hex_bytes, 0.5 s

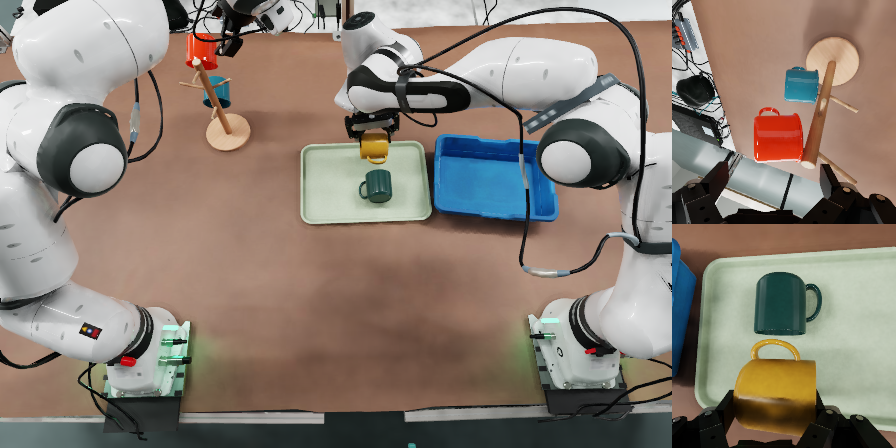R 89 946 612, 17 97 -20, -99 15 -7, 73. L -292 697 746, -64 75 17, 9 30 -95, 89. Camera 1043, -2 93 37, 100 2 0

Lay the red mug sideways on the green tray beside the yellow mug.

7F081486A800800800A3580080080080080080000F
